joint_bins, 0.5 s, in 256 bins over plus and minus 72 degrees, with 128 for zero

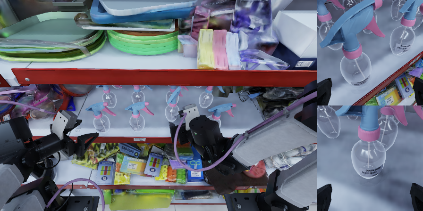R joints 53 93 18 49 31 12, 278 -82 80, 87 30 -39, 34 -94 4, 88. L joints 25 38 8 -12 55 36, 222 261 118, 73 -56 -38, -61 -79 1, 89. Camera -75 17 558, 68 -2 -74, -2 -100 1

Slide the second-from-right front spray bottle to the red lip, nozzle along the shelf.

128 128 128 128 128 129 254 128 128 128 128 128 128 255
